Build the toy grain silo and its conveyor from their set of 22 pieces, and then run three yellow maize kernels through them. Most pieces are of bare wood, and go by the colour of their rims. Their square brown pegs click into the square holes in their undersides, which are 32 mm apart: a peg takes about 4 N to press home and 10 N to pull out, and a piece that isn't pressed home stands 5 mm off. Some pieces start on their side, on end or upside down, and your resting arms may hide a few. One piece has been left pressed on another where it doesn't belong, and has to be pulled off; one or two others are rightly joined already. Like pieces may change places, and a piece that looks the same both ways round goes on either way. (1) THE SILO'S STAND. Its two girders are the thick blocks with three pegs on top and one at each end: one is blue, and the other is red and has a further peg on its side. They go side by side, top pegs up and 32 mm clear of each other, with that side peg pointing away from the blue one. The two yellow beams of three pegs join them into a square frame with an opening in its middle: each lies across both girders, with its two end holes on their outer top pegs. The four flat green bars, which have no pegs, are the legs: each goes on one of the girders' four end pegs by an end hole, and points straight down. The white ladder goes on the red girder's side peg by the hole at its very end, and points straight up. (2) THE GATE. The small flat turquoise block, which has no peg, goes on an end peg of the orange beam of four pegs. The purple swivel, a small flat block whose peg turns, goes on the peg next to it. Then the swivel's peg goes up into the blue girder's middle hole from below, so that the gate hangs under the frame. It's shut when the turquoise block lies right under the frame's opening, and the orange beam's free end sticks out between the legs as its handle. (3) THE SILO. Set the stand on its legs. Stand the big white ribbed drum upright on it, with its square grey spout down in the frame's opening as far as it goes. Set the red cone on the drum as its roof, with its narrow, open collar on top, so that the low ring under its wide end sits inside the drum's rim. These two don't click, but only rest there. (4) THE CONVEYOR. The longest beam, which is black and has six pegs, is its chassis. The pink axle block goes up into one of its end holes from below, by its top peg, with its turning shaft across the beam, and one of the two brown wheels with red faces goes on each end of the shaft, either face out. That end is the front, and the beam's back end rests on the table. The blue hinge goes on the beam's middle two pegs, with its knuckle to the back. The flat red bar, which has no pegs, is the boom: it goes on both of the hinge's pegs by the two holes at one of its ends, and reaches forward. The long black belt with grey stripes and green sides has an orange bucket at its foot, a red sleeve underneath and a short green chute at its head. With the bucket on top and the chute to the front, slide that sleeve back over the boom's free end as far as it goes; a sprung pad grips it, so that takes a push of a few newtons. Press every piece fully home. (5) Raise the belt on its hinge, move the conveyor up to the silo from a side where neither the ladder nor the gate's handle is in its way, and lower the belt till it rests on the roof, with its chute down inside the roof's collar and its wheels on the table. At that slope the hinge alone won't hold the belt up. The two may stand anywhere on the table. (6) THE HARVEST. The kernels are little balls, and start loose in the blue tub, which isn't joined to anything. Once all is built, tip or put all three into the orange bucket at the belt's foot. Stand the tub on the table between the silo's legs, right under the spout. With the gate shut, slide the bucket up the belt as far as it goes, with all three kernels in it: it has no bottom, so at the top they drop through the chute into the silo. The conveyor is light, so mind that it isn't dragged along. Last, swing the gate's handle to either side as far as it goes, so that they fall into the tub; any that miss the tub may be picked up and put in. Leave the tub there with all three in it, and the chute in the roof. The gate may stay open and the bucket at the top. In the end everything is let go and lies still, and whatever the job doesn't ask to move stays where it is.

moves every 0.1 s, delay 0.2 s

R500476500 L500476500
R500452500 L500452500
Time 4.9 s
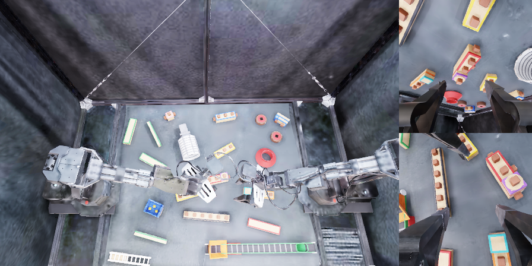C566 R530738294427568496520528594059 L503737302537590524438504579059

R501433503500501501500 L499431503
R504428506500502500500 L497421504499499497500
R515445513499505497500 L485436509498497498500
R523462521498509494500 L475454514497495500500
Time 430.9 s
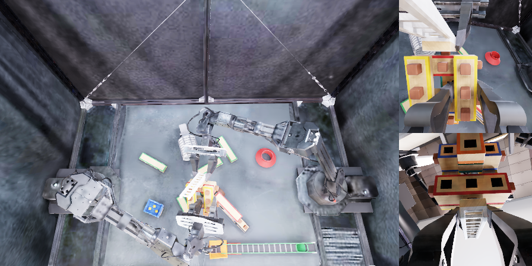C566 R498706297487522403594471481030 L504712284531554578594471482031

R501518485501497498490 L500499506
R502518484500496498490 L500498506
R502518483500496497490 L501496507
R502519482501496497490 L501497507
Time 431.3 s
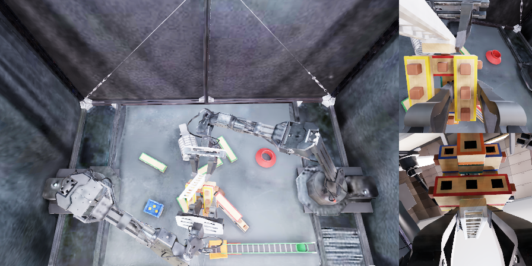C566 R498708296486522403594472480030 L504712284531555578594472483031

R502519480501496497490 L500496507
R502520479501496497490 L500496508
R503520478501496497490 L501494509
R504521477501496497490 L501494511
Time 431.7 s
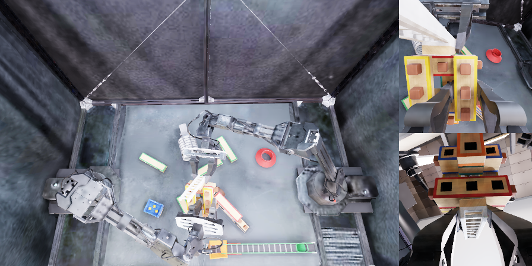C566 R498709295486521403594472480030 L504713283531555577594472482031

R504522476502495497490 L501493512502498499490
R503523475502495496490 L501493513502498499490
R504524475502494496490 L502492515503498499490
R504523473502494496490 L502491516503497498490
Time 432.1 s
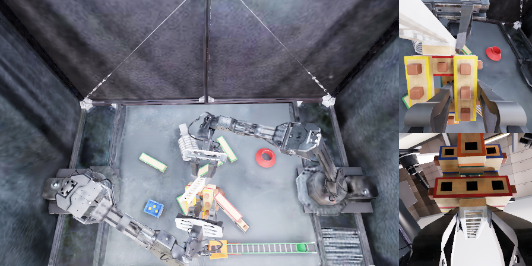C566 R498709294484520403594473479030 L504714282531556577594472482031

R500500500500500500490 L502490517503497498490
R500500500 L502491518504497499490
R500503499 L502491518504497498490
R500505497 L502493516502497499490
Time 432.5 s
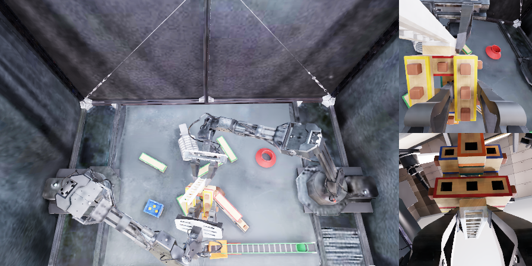C566 R498710293484520403594473478030 L504714281532557576594472481031

R500506496 L502493515502497499490
R500506496 L501493516502497499490
R501509497500496496490 L502493515502497498490
R501511497500494494490 L501493516502497499490
R502514495500494495490 L501494516502497499490
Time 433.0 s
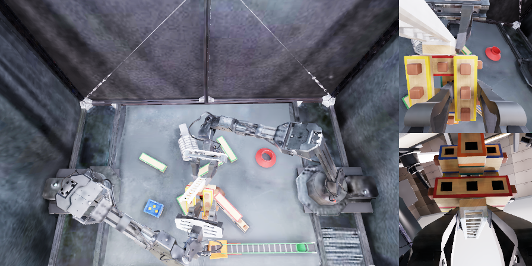C566 R498709294483520403594473478030 L504713282532555577594472481031

R501516491500496497490 L500495514501497499490
R501518488500497497490 L500495514501497499490
R502519486500497497490 L501495514501497499490
R502520484500496497490 L501494514501497499490
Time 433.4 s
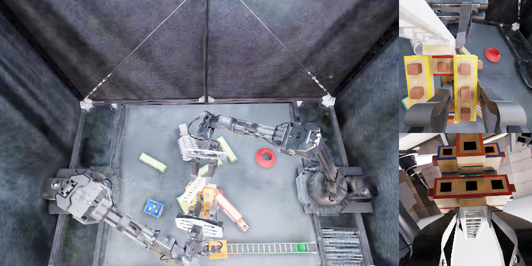C566 R498708294486520403594471480030 L504713282532555577594472481031

R502521483500496497490 L500494513501497499490
R503521480501496497490 L500494514502497499490
R503523479501496496490 L501494513502497499490
R503523477502495497490 L501492514502497499490
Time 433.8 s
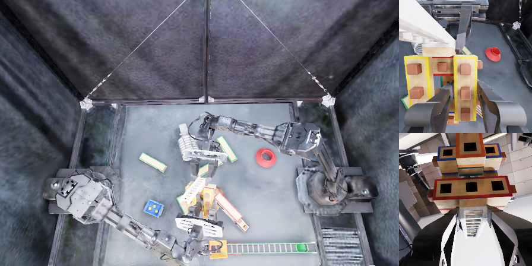C566 R498709294485519403594471480030 L504713282532556577594472481031

R504523475502495497490 L501491515503497498490
R504524474502495496490 L502491515503497498490
R505525472502494496490 L502490516503497498490
R505526471502493496490 L502490517503497498490
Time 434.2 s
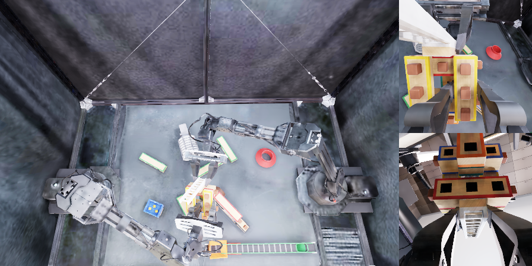C566 R498710294483518403594472478030 L504714281531556576594473481031

R506527470502493495490 L502490518503497498490
R506528468502493495490 L502489519504496498490
R500500500500500500490 L502488521504496498490
R500500500 L502488521504496498490
